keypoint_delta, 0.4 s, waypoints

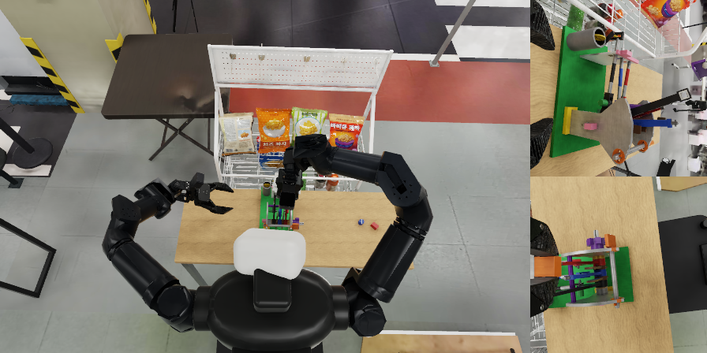R 89 1052 520, 0 100 1, -99 0 14, 22. L -122 1209 587, 88 47 5, 5 0 -100, 80. Camera 1347, 1 86 50, 100 -1 0

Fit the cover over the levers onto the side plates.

R484498492478501503521500494 L500500500500500495500500504
